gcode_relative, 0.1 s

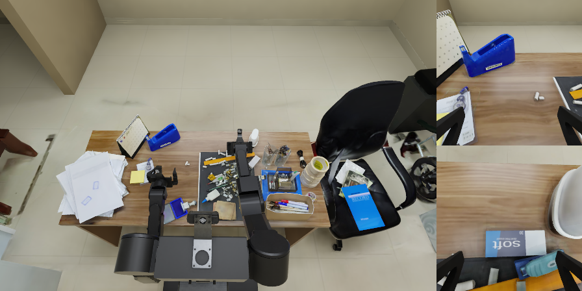R 668 -166 50, 58 -4 -82, -1 -100 5, 99. L 450 232 165, 94 -1 -33, -1 -100 0, 99. Camera -108 -45 1263, 54 0 -84, 1 -100 0

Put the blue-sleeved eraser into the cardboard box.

T1 G91 G1 X3.6 Y-2.0 Z-3.5 A-0.2 B-0.1 C-0.2 S99.1
T2 G91 G1 X0.0 Y0.0 Z0.0 A0.0 B0.0 C0.0 S98.9
